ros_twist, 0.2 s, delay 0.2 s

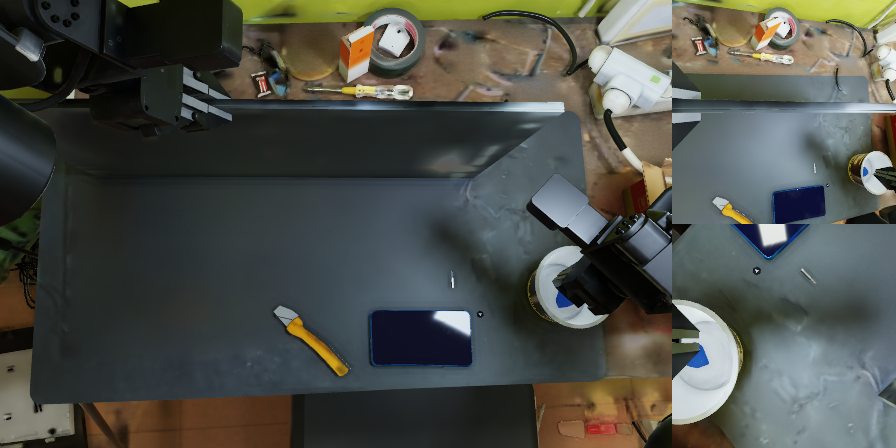R 248 -114 110, 3 4 -100, 72 -70 0, 3. L 384 311 347, 12 -44 -89, -99 0 -14, 10. Camera 145 202 867, 23 -2 -97, 0 -100 2

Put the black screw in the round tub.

right_twist: {linear: {x: 0.000, y: 0.000, z: -0.159}, angular: {x: -0.05, y: 0.06, z: 0.18}}
right_gripper: {position: 0.000}
left_twist: {linear: {x: 0.000, y: 0.000, z: 0.000}, angular: {x: 0.00, y: 0.00, z: 0.00}}
left_gripper: {position: 0.000}
